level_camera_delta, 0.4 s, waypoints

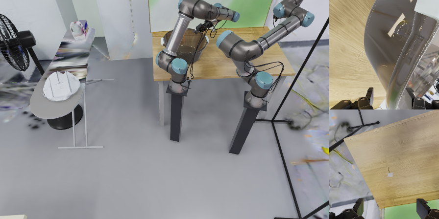R 812 879 1522, 14 86 49, -97 3 24, 87. L 263 1184 1878, -81 59 -3, -45 -65 -62, 55. Camera 2027, 0 77 64, 100 0 0

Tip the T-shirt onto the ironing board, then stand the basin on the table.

L540458501500500500501
